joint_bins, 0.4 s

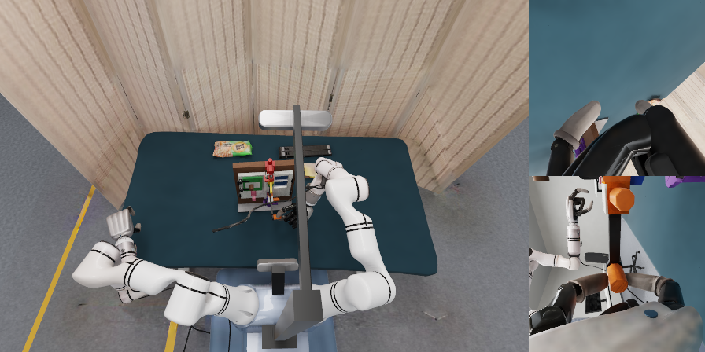R joints 103 -80 -34 -56 26 -64 56, 334 -19 151, -27 95 -17, 2 -17 -98, 18, tips 14 96 115, 4 117 149, -8 78 94, -25 82 77, -43 76 77. L joints -23 -62 19 -97 -132 -97 181, 325 535 175, 55 -35 -76, 82 41 41, 35, tips 20 93 120, 44 123 143, 34 75 79, 51 74 70, 61 80 51. Camera -129 49 1255, 51 -2 -86, -2 -100 0

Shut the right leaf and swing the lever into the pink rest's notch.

123 118 126 157 126 99 143 0 128 128 128 128 128 128 128 128 128 128 128 128 128 128 128 128 128 128 128 128 128 128 101 128 128 128 128 128 128 128 128 128 128 128 128 128 128 128
